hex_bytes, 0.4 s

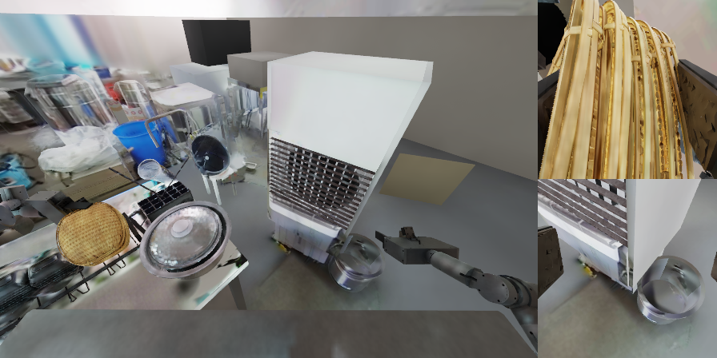R 437 573 353, -1 63 78, 100 0 1, 78. L -588 484 383, 99 -11 -9, -10 -99 5, 43. Base. Camera 642, 0 66 75, 100 -1 0

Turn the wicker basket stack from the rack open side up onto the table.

7F680C8087FC8047F40007C3B0882C80A7DD857FED8008007FC
